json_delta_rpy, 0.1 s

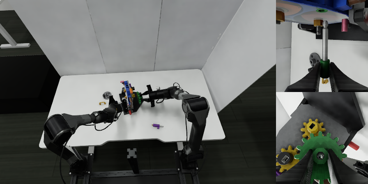R 372 -59 120, 19 85 -49, -78 -18 -60, 22. L 327 113 121, 70 1 -72, -71 -16 -69, 13. Camera -154 -43 970, 56 1 -83, -2 -100 -2

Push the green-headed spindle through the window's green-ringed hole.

{"right": {"grip": 0.00}, "left": {"grip": 0.00}}
